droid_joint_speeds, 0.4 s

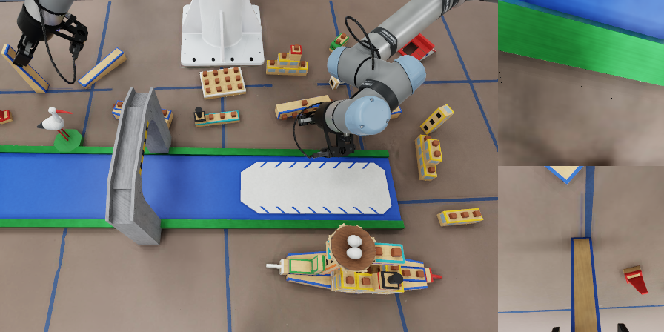R joints 11 -99 140 -130 90 -10, 190 -522 134, 0 -69 -72, 100 -1 1, 57. L joints -38 -116 -90 -86 -148 -59, 339 246 21, -57 -10 -82, 18 -98 0, 45. Camera 845 -9 791, -42 7 -91, 8 100 5

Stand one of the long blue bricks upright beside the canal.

[0.00, 0.00, 0.00, 0.00, 0.00, 0.00, 0.34, -0.06, 0.02, -0.20, 0.27, -0.02, 0.10, 0.93]
